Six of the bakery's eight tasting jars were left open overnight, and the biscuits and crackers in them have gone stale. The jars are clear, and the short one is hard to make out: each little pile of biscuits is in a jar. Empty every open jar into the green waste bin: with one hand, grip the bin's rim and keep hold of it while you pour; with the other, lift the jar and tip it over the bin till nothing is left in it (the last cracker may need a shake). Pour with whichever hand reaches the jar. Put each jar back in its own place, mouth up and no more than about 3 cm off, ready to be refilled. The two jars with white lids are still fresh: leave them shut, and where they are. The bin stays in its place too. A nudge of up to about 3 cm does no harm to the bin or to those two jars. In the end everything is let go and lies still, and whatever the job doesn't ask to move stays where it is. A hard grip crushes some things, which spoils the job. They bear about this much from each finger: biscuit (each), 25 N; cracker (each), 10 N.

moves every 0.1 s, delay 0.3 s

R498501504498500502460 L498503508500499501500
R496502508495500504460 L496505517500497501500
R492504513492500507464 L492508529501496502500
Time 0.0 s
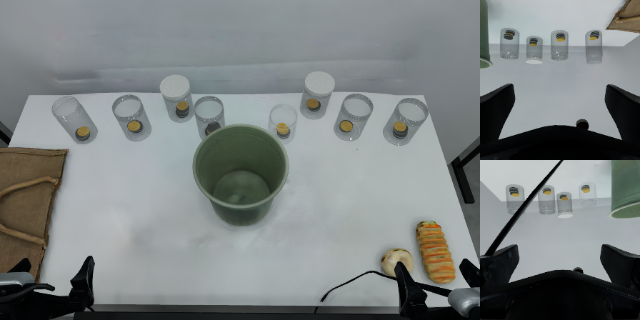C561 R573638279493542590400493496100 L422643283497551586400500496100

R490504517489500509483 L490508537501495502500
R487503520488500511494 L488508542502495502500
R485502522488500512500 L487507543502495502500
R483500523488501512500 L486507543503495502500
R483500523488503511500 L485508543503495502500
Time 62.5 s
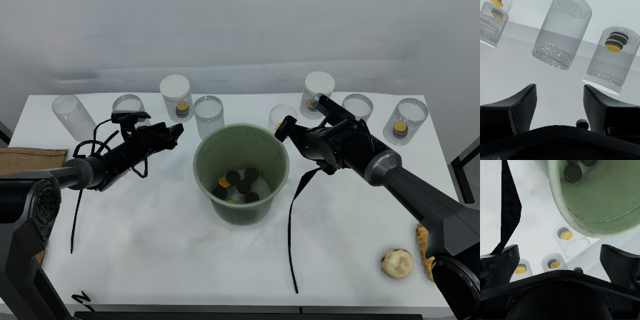C561 R533666352488586550418463544099 L455673373548542577414541532051

R513508542517488493500 L510486463483483495500
R513510541518488492500 L511488461483483496500
R510513537519487492500 L511490461483484496500
R508517532519486492500 L511492460482484496500
R505520526519485492500 L511493459481485495500
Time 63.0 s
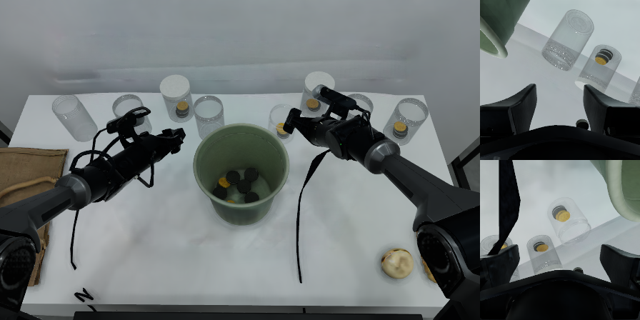C561 R539671367487578561410465525099 L459664360535555576414550503051

R502519522520485492500 L512491461480485495500
R498518517520485493500 L514488462480486494500
R496517514520484493500 L516487462479487494500
R494516510520483493500 L516489462478488493500
R492515507519483493500 L517490462478488493500
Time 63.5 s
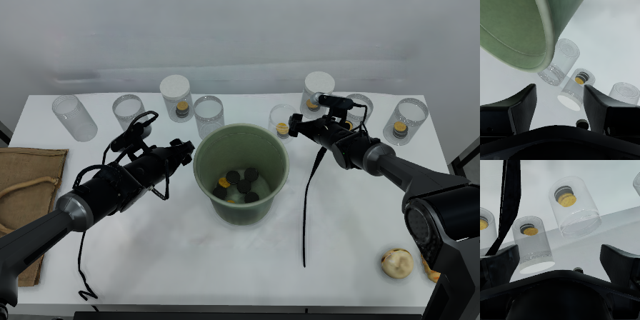C561 R542680378482564575404472500099 L464660345523571566418551474051

R491515504519483493500 L516492463477489493500
R490514502518484494500 L515494465478490494500
R492508501514488496500 L510496475484493496500
R492507500513489497500 L510502478485494497500
R492507500512490498500 L509506482486494497500
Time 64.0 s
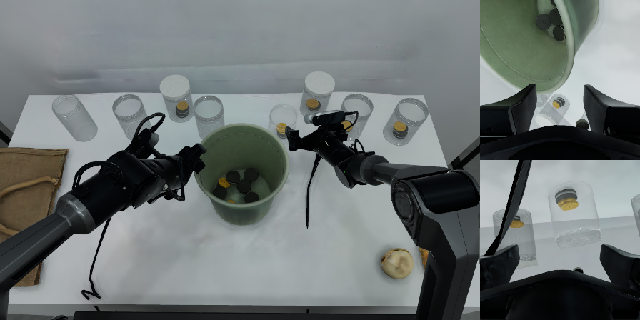C561 R540689381469548582405485473099 L472656331521586547428546448051

R492508499511490498500 L510508483486495497500
R494506499509492499500 L508508486489496498500
R494504501507494500500 L506509491492497499500
R495502502506496500500 L504510495495498500500
R494501504506497500500 L503511497496498500500
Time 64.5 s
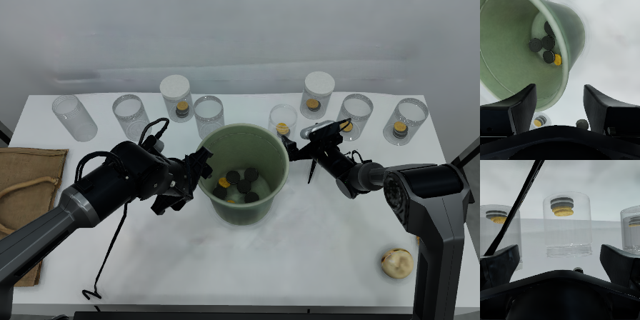C561 R538694381460538583409494459099 L476655324523592532434539435051

R494499506506497500500 L503512498496498500500
R494498506506496501500 L503512499497498500500
R493498506506496501500 L503512499497498500500
R495496505505497501500 L502509499
R496495504504498501500 L501507499
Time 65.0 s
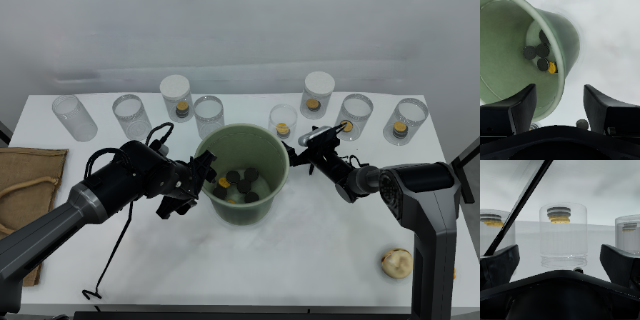C561 R537698381457536583411498454099 L477658323523594527436535432051

R497493503504499501500 L501506499
R498493503504499502500 L500505499
R498493503503499502500 L500505499
R498494503503499502500 L500505499
R499495503 L500505499
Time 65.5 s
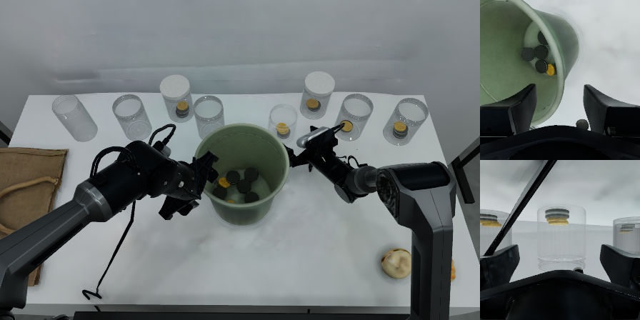C561 R536699381455534583412499453099 L478660323523594526436535431051

R499496502 L500504498
R499498501 L500502499
hold
hold
hold
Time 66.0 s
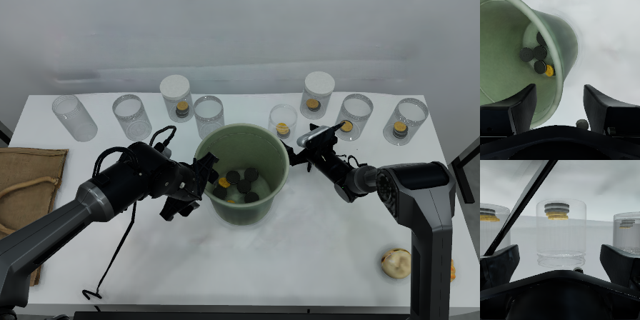C561 R535697382454531583412499452099 L478661323522594526437534430051

hold
R494504511 L502507503
R488507522 L503513505
R489508519 L503512505
R488510517 L503511504
R486511515 L502509504
R486511515 L502509504
R487510513 L502509503
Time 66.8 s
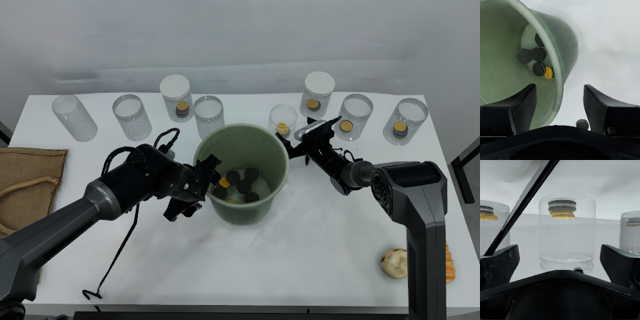C561 R534698389454529584412500452099 L479664324522594525437534430051

R489509510 L501507503
R491508507 L501506503
R492507506 L501505502
R492506506 L500505502
R492506506 L500504502
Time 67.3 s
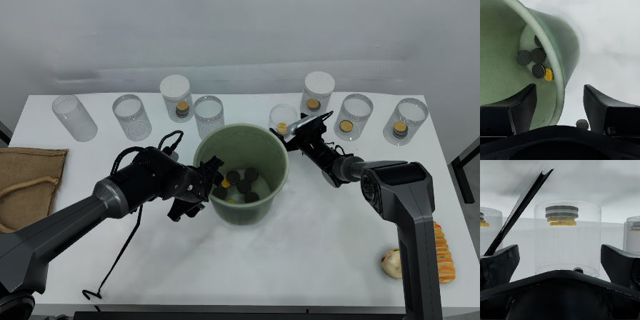C561 R530701395454530584412500452099 L480668325522594525437534430051

R492506505 L500504502
R493505503 L500503501
R494504500 L499502501
R495503499
R496503498
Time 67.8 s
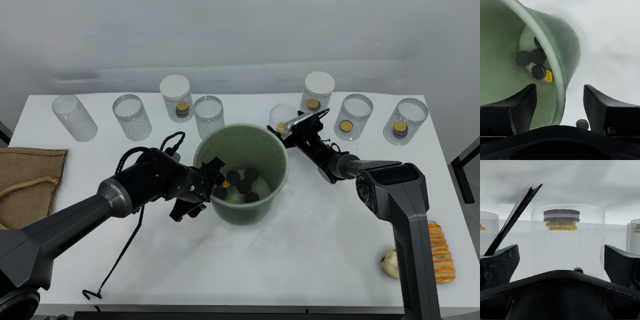C561 R529703398455530584412500453099 L481670325522594525437534430051

R496503498
R496503498
R497502499
R498501499
hold
hold
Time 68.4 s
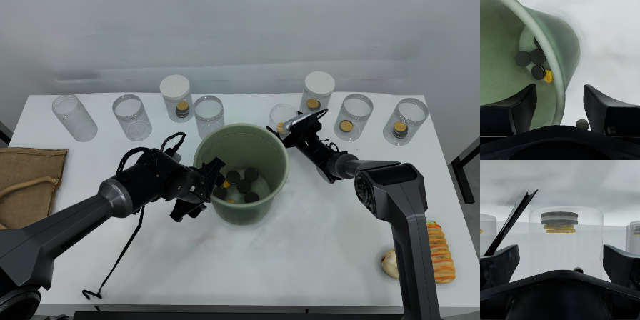C561 R528704398455531584412500452099 L481670325522594525437534430051

hold
R500500500500500500460 L500500500500500499460
R500500500500500500460 L500500500500500499460
R500500500500500500460 L500500500500500500464
R500500500500500500460 L500499500500501500484
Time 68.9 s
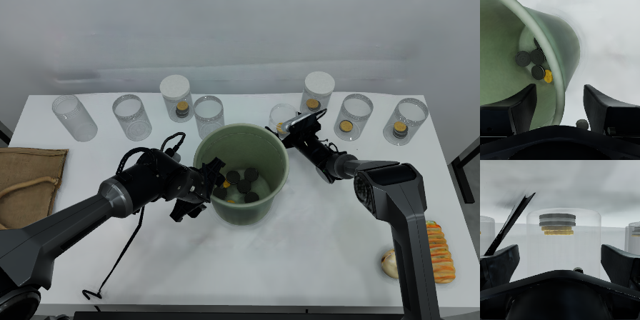C561 R527704398454531583412500452092 L481670325523594525437534430044

R500500500500500500460 L500499500500501500492
R500500500500500500460 L500499500500501500492
L500499500500500500492
R500489500
R500478500501499500490
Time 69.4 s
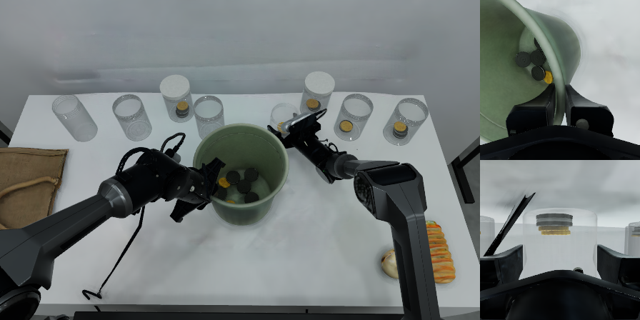C561 R527704398454531583412500452082 L481670325523594525437534430009

R502464498503497498490
R503453497505494498490
R503452496506493498490
R507453493507492497490
R509455490508491495490
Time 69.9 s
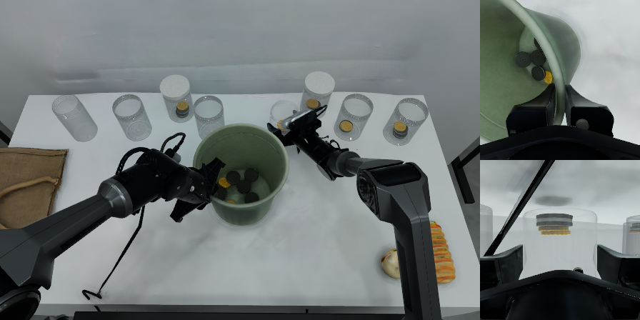C561 R526699397453532582413501450082 L481670325523594525437534430009

R509454488509490495490
R506466491507493497490
R504465488508492497490
R502462485509491497490
R502456481510489496490
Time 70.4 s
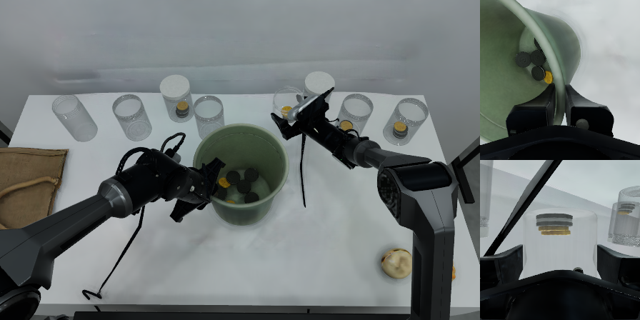C561 R528683395445528579420510441082 L481670325523594525437534430009

R502464487508492498490
R499465484509493498490
R496465480510492497490
R494461476511491495490
R496468482510493496490
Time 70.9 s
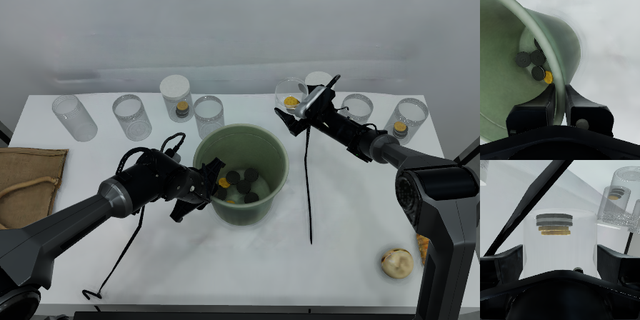C561 R528668390437523574429522433082 L481670325523594525437534430009

R493469480511493496490
R490471476512493496490
R488472474512493496490
R483471472514493496490
R479472469515493496490
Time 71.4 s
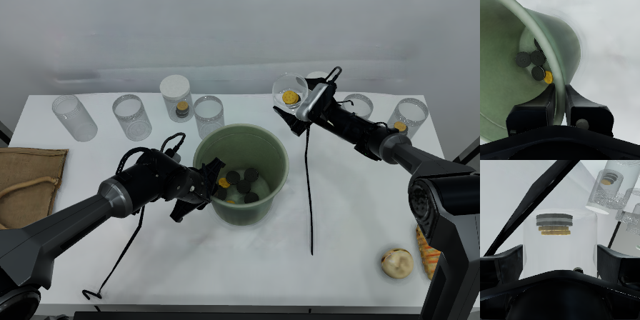C561 R525656383431519570438534430082 L481670325523594525437534430009

R476474467516494496490
R476473467516495496490
R476474467516496496490
R476475468517496496490
R477477470517496497490
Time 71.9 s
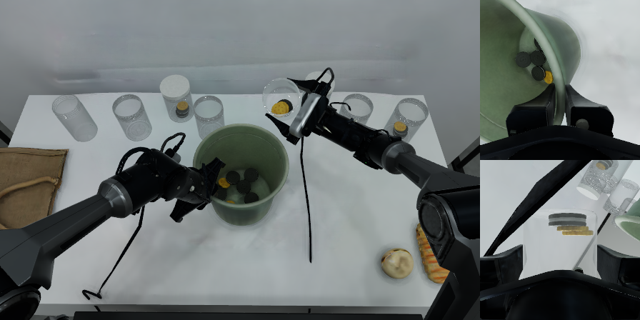C561 R517647372426513566448551431082 L481670325523594525437534430009

R479480473515496497490
R484483477513497497490
R487485481513498497490
R490487485513498497490
R492488487512498497490
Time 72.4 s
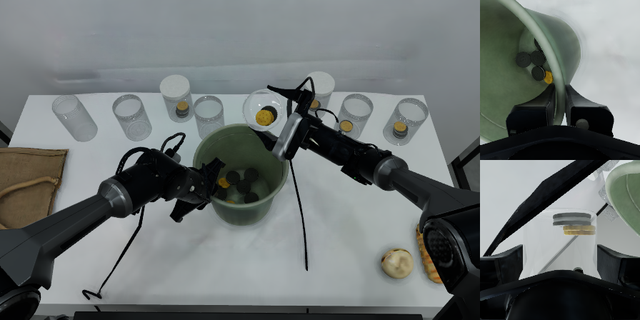C561 R507640361422506562458568440082 L481670325523594525437534430009

R494489489510499497490
R495490491508499498490
R495491492510499497490
R496492492513500495490
R496492492514500494490
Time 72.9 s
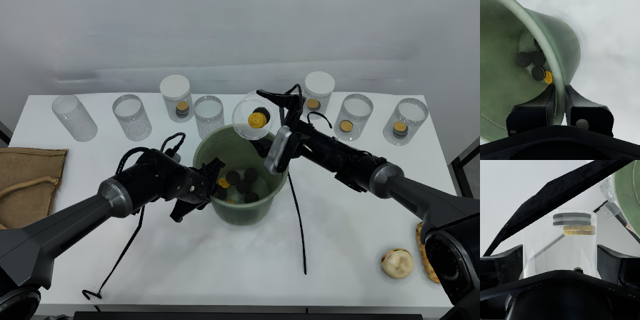C561 R503637356420503560464578449082 L481670325523594525437534430009

R497492493517500492490
R498492494519500490490
R500493496527500484490
R501494497534501479490
R501495498545501471490
